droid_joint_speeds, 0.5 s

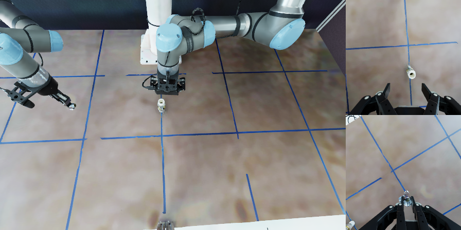R joints 54 -80 111 -90 124 78, 475 -421 168, 0 0 -100, -53 -85 0, 24. L joints -33 -142 -93 -77 -112 -63, 448 29 172, 1 0 -100, -9 -100 0, 88. Camera 846 3 805, -41 6 -91, 6 100 4

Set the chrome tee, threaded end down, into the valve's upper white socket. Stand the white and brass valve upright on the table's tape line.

[0.00, 0.00, 0.00, 0.00, 0.00, 0.00, 1.00, -0.18, 0.21, -0.36, 0.22, -0.11, 0.15, 0.00]
